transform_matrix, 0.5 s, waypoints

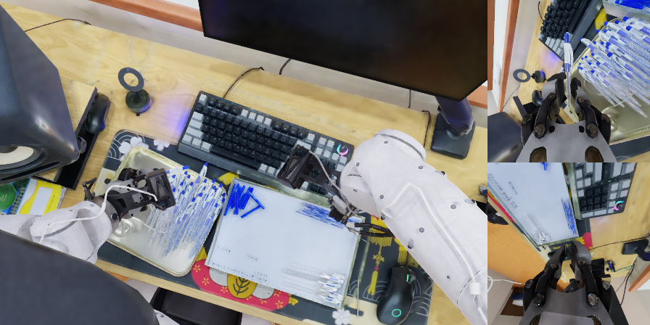R 393 -237 179, 1 5 -100, 97 -25 0, 10. L 342 135 98, 72 -22 -66, -66 -51 -55, 8. Camera 205 -112 958, 25 8 -96, 31 -95 0
right matrix: 0.253 0.967 0.014 0.393 0.966 -0.254 0.048 -0.237 0.050 0.001 -0.999 0.179; gripper: 0.010
left matrix: 0.217 -0.660 0.719 0.342 -0.833 -0.509 -0.216 0.135 0.509 -0.552 -0.661 0.098; gripper: 0.008

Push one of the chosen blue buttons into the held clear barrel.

right matrix: 0.294 0.955 0.029 0.409 0.952 -0.295 0.084 -0.321 0.089 0.003 -0.996 0.190
left matrix: 0.606 -0.579 0.546 0.310 -0.606 -0.780 -0.155 0.158 0.516 -0.237 -0.823 0.075; gripper: 0.000
